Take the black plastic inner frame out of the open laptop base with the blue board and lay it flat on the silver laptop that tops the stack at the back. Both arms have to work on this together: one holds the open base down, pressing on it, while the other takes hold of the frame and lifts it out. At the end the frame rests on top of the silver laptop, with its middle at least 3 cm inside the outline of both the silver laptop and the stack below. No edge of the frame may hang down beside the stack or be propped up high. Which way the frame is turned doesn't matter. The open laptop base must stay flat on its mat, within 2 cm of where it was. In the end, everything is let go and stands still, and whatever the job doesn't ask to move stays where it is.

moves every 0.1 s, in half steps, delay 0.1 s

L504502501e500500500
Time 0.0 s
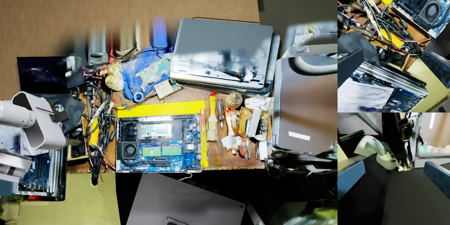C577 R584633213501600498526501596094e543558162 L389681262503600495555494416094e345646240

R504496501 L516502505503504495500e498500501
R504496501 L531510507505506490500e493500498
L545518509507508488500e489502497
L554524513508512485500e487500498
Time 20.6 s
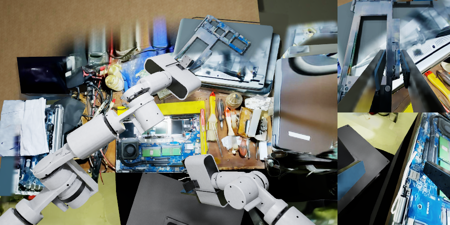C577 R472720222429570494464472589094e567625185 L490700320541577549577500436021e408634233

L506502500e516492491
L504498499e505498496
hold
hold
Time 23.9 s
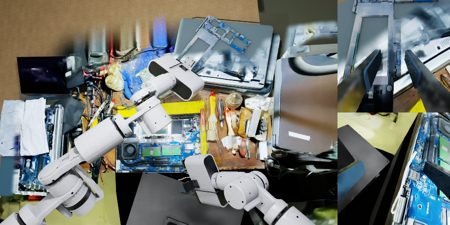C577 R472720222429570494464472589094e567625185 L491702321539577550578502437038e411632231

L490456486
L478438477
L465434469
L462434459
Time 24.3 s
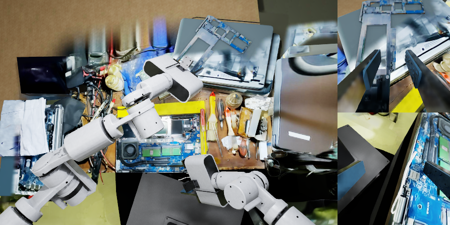C577 R472720222429570494464472589094e567625185 L490691316540577550577501437038e403637235

L476464476
L493492496
hold
hold
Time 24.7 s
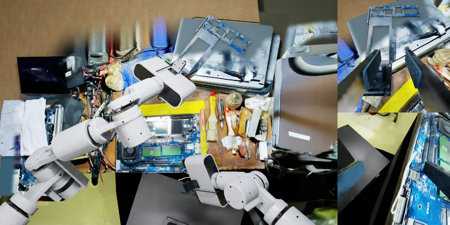C577 R472720222429570494464472589094e567624185 L486685312540577550578501437038e397639238

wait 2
R500478500e501476502
R500436500e497430505
R502428501e497418503
R501462502e496456501
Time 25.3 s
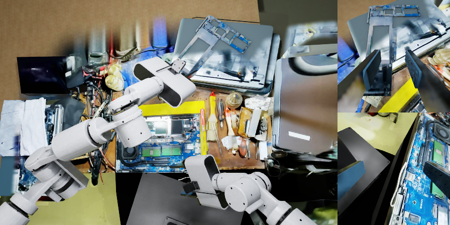C577 R473713222430571494465473590094e567619186 L486685312539577550578501437038e397639238

R502492501
hold
hold
hold
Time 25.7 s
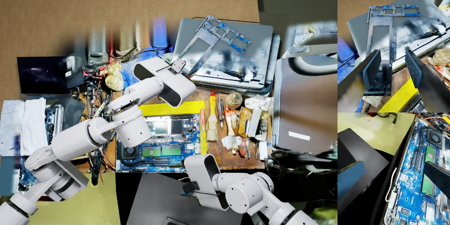C577 R473710222430571494465473589094e567614186 L486685312539577550578501437038e397639238

hold
hold
hold
hold
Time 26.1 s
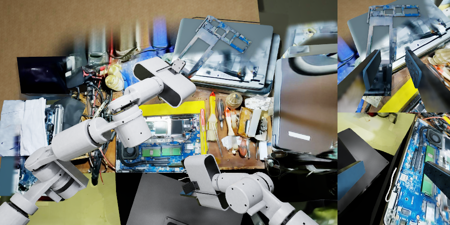C577 R473710222430571494465473589094e567614186 L486685312539577550578501437038e397639238

hold
hold
hold
hold
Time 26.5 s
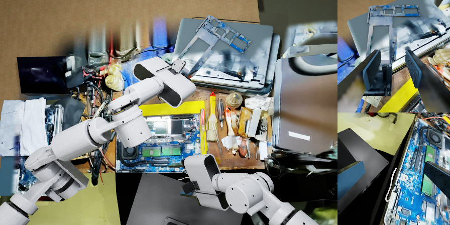C577 R473710222430571494465473589094e567614186 L486685312539577550578501437038e397639238

hold
hold
hold
hold
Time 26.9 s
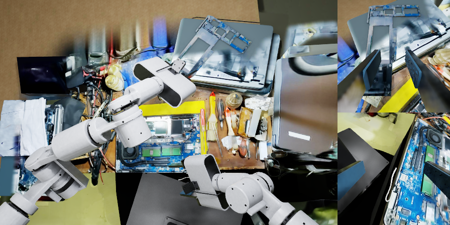C577 R473710222430571494465473589094e567614186 L486685312539577550578501437038e397639238

done
